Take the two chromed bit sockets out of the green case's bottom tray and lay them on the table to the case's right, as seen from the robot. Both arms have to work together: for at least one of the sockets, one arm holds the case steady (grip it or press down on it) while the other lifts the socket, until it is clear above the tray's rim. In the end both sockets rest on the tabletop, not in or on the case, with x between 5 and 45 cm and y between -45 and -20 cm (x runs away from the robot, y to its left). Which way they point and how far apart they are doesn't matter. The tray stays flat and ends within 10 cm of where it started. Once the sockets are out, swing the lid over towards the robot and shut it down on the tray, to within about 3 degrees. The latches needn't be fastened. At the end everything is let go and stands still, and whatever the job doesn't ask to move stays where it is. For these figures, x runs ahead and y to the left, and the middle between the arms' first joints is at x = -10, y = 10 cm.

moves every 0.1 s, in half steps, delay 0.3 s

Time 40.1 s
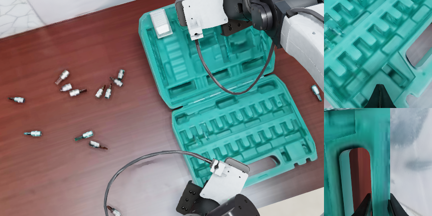C575 R519651343453570554475431568017 L526680263529576559590500456000

R525440415545496520500 L491524486490504506500
R518456434535496516494 L491524486490504506500
R519458441539498517490 L491524486490504506500
R523468433537498516493 L491524486490502506500
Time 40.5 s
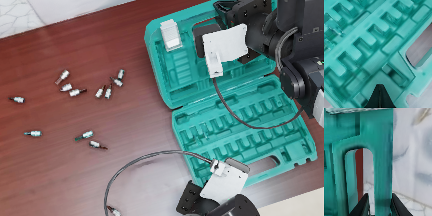C575 R523642331448553567480417551026 L526680263529576559590500456000

R522478437534498514500 L491524486490502506500
R523484431534498514500 L491524486490504506500
R522492437532500513500 L491524486490504506500
R522494435532500515500 L491524486490504506500
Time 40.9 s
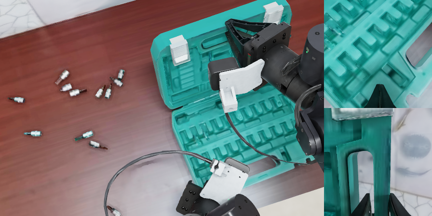C575 R527636319444533576487406531019 L526680263529576559590500456000

R516496456520500511500 L491524486490502506500
R512500466516498510500 L491524486490502506500
R511502470515498507500 L491524486490504506500
R512504466515500507500 L491524486490504506500
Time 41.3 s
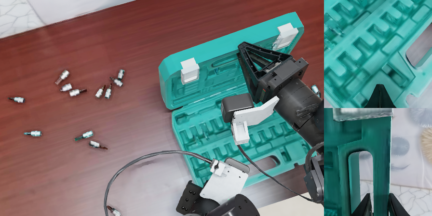C575 R530635310442517580492401515019 L526680263529576559590500456000

R511506468513500507500 L491524486490504506500
R510506473509500506500 L491524486490502506500
R509504477509500506500 L491524486490502506500
R509500479509500506500 L491524486490504506500
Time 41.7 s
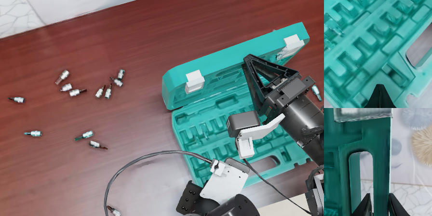C575 R532635305442510581495400508019 L526680263529576559590500456000

R509500479511500506500 L491524486490504506500
R509500479511500506500 L491524486490504506500
R505500485509500504500 L491524486490502506500
R504498491505500503500 L491524486490502506500
